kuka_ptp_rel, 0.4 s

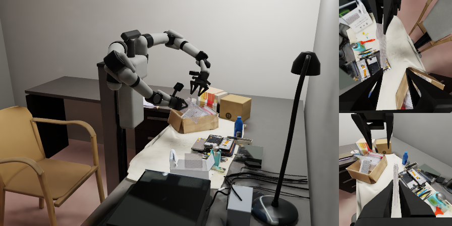R joints -83 62 -114 -125 60 -20 5, 324 -13 264, 48 79 -38, 85 -52 0, 13. L joints -81 69 -80 -108 33 -7 -72, 342 122 297, -25 -53 -81, -91 42 0, 55. Camera 832 -1654 846, -32 88 -34, 94 34 0

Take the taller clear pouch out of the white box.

R: PTP_REL {A1 7.80, A2 -4.40, A3 2.74, A4 0.84, A5 -8.21, A6 -3.22, A7 3.42}
R: GRIP(0.0)
L: PTP_REL {A1 -0.36, A2 -1.39, A3 0.29, A4 0.07, A5 -0.39, A6 0.69, A7 -0.04}
L: GRIP(55.5)
